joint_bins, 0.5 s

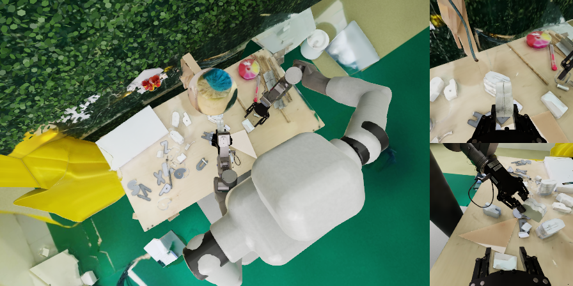R joints 20 51 -56 -67 19 -31 62, 278 -180 106, -15 81 -57, 98 18 0, 51. L joints 26 2 33 -88 12 6 6, 312 -40 89, 75 -43 -50, -50 -86 -1, 27. Camera 102 138 1341, 15 -10 -98, -56 -83 0

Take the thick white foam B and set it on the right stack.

132 130 121 128 131 127 125 186 118 139 145 129 109 131 147 58
